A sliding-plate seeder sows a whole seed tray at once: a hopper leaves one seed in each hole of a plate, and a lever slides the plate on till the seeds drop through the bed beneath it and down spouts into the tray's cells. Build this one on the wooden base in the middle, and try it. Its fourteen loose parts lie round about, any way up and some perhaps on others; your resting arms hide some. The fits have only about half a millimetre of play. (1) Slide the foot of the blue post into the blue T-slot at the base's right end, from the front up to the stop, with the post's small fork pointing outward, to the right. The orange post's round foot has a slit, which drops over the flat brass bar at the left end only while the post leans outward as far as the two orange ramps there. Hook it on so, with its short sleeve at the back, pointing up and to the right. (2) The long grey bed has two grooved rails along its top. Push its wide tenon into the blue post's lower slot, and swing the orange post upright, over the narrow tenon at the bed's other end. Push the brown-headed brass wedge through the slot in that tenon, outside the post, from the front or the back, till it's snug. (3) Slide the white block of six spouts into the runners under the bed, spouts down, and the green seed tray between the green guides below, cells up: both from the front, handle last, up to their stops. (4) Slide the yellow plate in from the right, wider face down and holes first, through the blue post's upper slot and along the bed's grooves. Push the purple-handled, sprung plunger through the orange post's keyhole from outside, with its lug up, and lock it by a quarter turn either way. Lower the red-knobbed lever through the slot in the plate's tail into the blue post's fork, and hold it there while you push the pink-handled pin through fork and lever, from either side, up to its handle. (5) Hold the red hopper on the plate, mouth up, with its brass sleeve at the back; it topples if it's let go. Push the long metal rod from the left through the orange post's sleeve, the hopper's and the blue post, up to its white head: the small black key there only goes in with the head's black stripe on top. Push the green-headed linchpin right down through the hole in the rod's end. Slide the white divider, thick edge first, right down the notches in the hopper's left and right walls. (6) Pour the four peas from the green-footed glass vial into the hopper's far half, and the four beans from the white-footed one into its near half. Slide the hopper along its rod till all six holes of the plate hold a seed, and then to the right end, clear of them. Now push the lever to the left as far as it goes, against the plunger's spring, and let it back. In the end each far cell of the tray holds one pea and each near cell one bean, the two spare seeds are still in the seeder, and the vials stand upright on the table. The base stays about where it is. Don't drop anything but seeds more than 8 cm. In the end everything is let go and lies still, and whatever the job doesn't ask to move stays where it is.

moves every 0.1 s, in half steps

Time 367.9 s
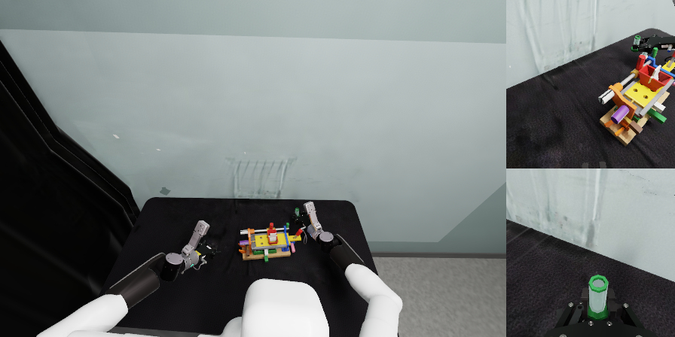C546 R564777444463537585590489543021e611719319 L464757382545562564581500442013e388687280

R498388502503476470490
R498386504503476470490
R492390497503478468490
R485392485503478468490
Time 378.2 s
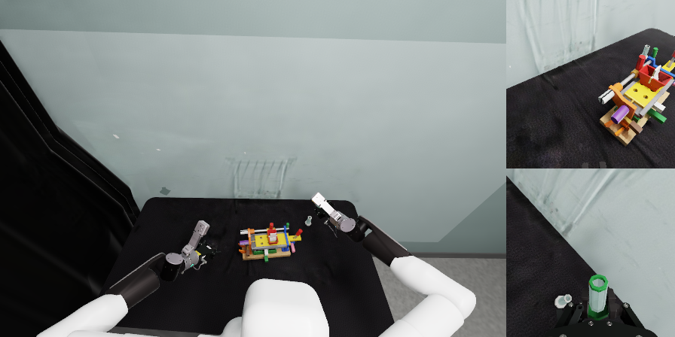C546 R581738428474550582567448553021e633677307 L464757382545562564582500442013e388687280

R564520522502516520490
R554536519502516520490
R546554516502516522490
R539562512500514518490
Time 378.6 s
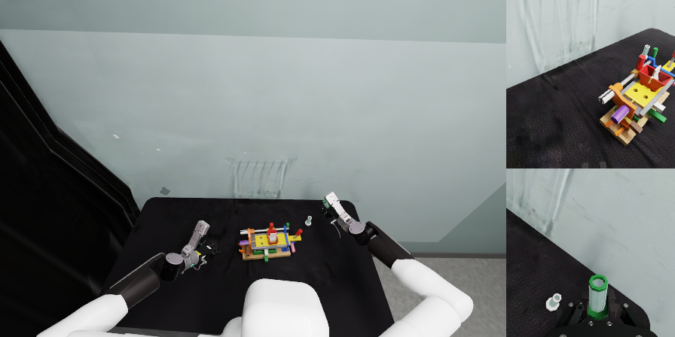C546 R593745433477544587581460542021e634683306 L464757382545562564582500442013e388687280

R527568508500512518490
R517570508502514520490
R514574503500514520490
R512576503500514520490e487554511
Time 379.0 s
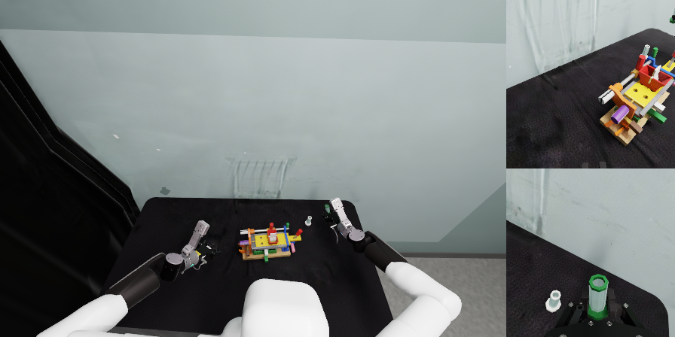C546 R598757435480540590590472533021e632691309 L464757382545562564582500442013e388687280

R516576504502514520490e483558512
R512576503500514520490
R514576503500514520490
R513574507502514522490
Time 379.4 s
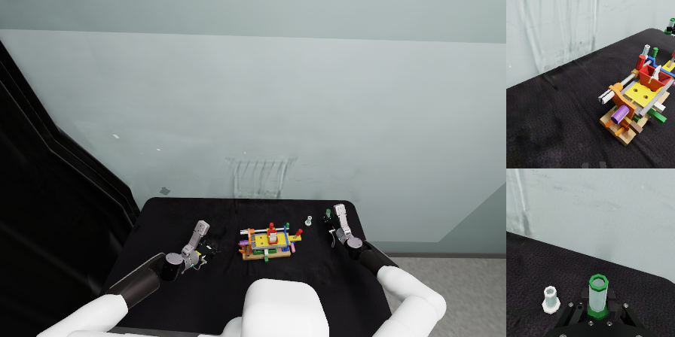C546 R602770436484535592596486522021e628701311 L464757382545562564582500442013e388687280

R512576503502514518490
R508568501500512516490
R506556501499510514490
R506544503501508512490
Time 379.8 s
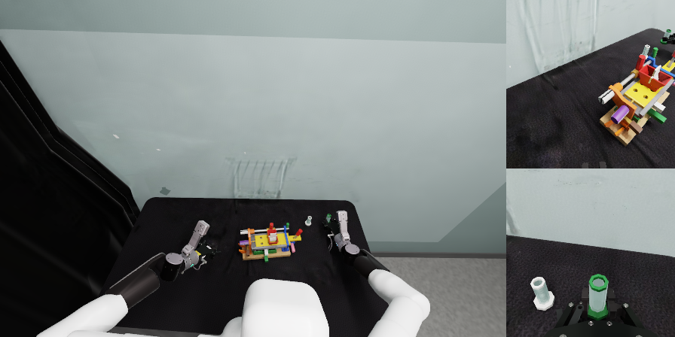C546 R605782437488533594599496514021e623710314 L464757382545562564582500442013e388687280

R502536502501506510490
R500530500501504506490
R498524500
R498520500
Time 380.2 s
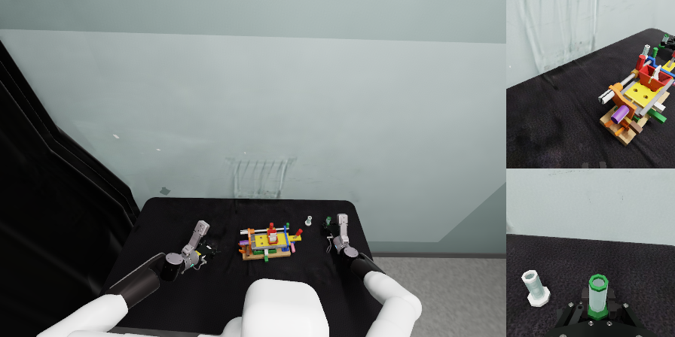C546 R606788437489532594599500511021e620714315 L464757382545562564582500442013e388687280

R498516502
R498512502
R496512500
R494514501
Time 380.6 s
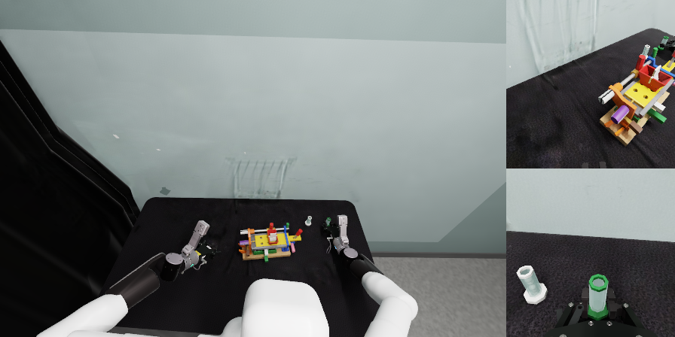C546 R606790438490532594599500511021e618716315 L464757382545562564582500442013e388687280

R494512501
R494506501
R496500500e499510494
R496500500
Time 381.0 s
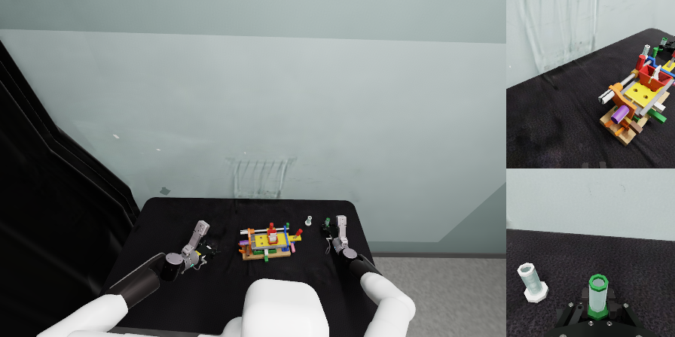C546 R606791438489532594599500512021e617718315 L464757382545562564582500442013e388687280

hold
hold
hold
hold
